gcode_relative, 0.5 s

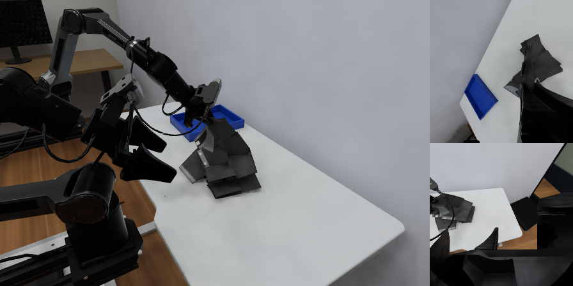R 112 -346 343, 76 -26 -60, -25 -96 9, 100. L 374 -52 229, 60 0 -80, -67 -55 -50, 12. Camera -19 -734 602, 45 74 -50, 85 -52 0

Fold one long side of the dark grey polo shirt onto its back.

T1 G91 G1 X-2.2 Y-9.5 Z1.6 A0.2 B-0.5 C-4.7 S99.8
T2 G91 G1 X-10.3 Y-41.3 Z49.4 A2.2 B-10.1 C-17.8 S0.0
